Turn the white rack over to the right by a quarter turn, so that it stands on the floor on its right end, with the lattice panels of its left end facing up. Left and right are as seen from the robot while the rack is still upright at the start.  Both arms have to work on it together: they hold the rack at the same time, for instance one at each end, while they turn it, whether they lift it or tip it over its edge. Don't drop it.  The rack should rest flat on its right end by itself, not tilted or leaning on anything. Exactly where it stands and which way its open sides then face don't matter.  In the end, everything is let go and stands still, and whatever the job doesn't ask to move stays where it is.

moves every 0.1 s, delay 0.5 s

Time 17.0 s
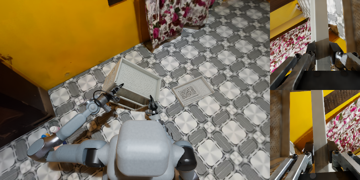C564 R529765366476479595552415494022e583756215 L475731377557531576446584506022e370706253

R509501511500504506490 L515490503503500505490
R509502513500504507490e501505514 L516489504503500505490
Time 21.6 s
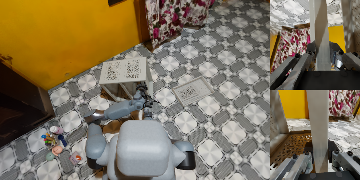C564 R531819392507513599598479496022e574766255 L515753393514553583402520503023e422740307

R495502506499500504490 L507501501501501503490e510505499
R494504506499500505490 L507504501502501503490
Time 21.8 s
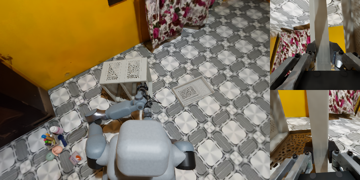C564 R530822393508515599598482495022e573766257 L517756393512554584402517503023e424740307

R494507506499500505490e500498513 L508507501502501503490
R494507506499500505490e501498515 L509507501501501503490
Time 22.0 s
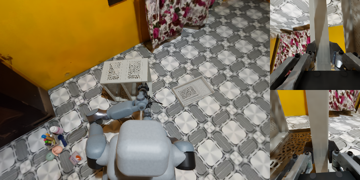C564 R530825394508517598599484495022e573765259 L518758394510553584401514503023e426741308

R493505508499499504490 L509506501501500503490
R492506507499499505490 L509506501501500504490
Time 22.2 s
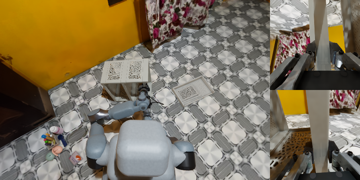C564 R529826394507519598599486495022e572766259 L518759394509554584401512503023e428741308

R492505506499500505490 L509506500501501504490
R494502507500500504490 L508503501501501503490
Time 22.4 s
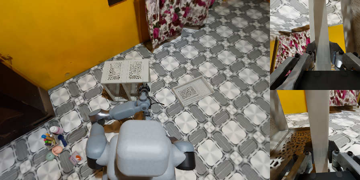C564 R528830394507521597599490495022e572765261 L519762394507554584400509503023e429742308

R495501507500500503490e500498512 L506503501e507506496
R495501506e501497513 L505503501e506507495
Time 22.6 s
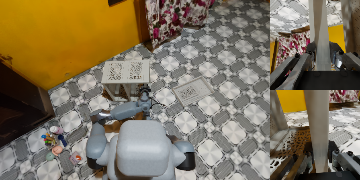C564 R528832394506523597600492496022e572765263 L520764394506554584400507503023e431742308

R495500506501499502490 L504503500501501501490
R495501505 L504504501
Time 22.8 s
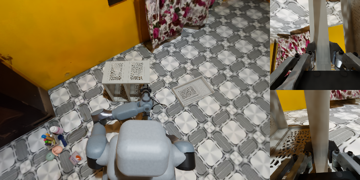C564 R527835394505525597600495496022e570765264 L521767394504554584400504502023e433743308

R495502504500500502490 L503504501
R496501504 L502504501
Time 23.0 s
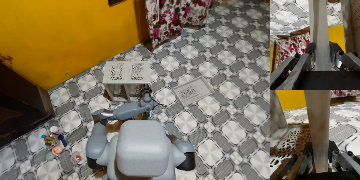C564 R526837394505526596600497495022e570765265 L522768395503554584400502503023e434744308

R496500504500500502490e502498509 L501503501500500501490
R497500504e503497510 L501503501
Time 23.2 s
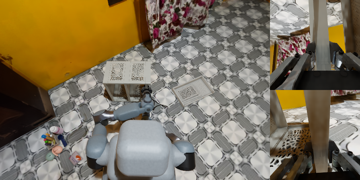C564 R526838395505527596600498496022e570765267 L523769395503554584400502503023e435745307

R497498504 L500502501e505505496
R498499504500499501490 L500502501e505505495
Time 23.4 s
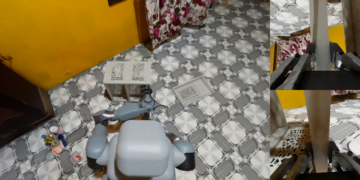C564 R525840395505527596600498496022e569765268 L523771395504554584400501504023e435745307

R498500503 L500503501500499501490
R498499504 L499503502
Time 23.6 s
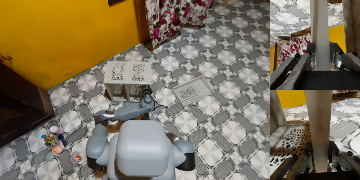C564 R525841395505528596600500495022e569765269 L524772395504554584400501504022e435745307

R499499504 L498503502
R499500503 L497504502
